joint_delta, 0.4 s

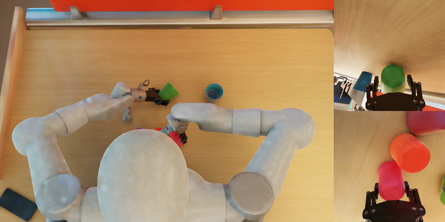R joints 66 35 -101 -112 -9 50 67, 277 -82 74, 0 0 -100, 87 49 0, 59. L joints -57 28 93 -74 105 -27 9, 456 -13 41, 23 -62 -75, 77 59 -26, 70. Camera 15 -26 1257, 29 -1 -96, -1 -100 0

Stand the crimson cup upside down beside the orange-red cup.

R524493473501535508471512 L508488503517504508499459
